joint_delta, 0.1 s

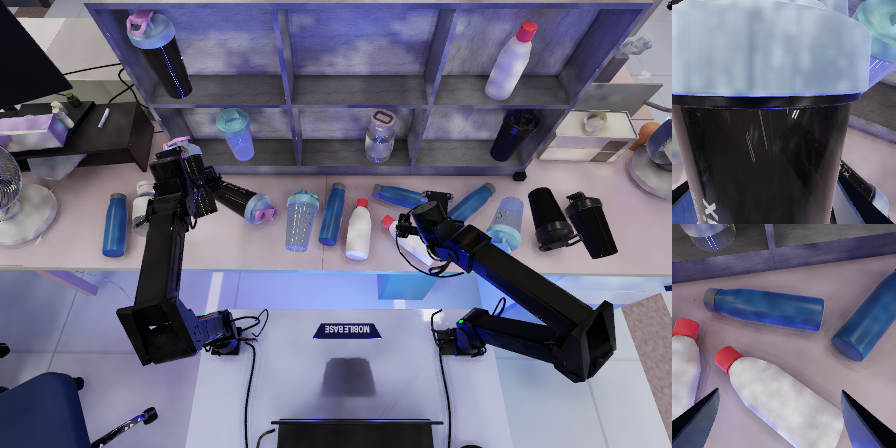R joints 36 62 43 -34 27 33, 274 -203 135, 67 -5 -74, -12 -99 -4, 87. L joints 15 70 56 -24 -2 -7, 362 400 197, 73 21 -65, 34 -94 8, 80. Camera -162 25 952, 47 1 -88, 0 -100 -1

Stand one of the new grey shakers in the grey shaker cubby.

R516589586428466548500 L476472492594498507460
